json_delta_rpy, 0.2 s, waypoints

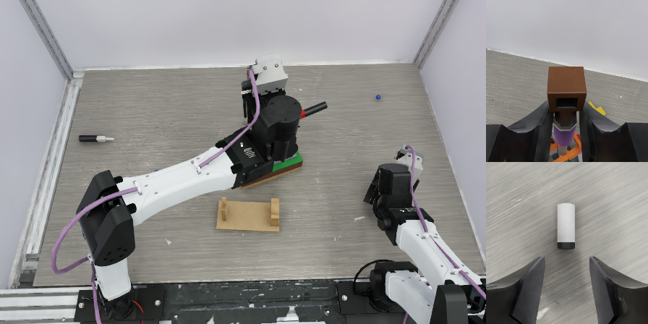R 247 -356 50, 68 -36 -63, -47 -88 1, 45. L 366 -16 341, 98 22 -2, 22 -98 4, 24. Camera -182 16 959, 51 -1 -86, -3 -100 -1

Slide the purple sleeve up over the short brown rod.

{"right": {"position": {"x": -0.1, "y": -0.1, "z": 0.0}, "grip": 0.52}, "left": {"position": {"x": -1.3, "y": -1.8, "z": -13.5}, "rotation": {"roll": 2.6, "pitch": 1.5, "yaw": -0.4}, "grip": 0.10}}
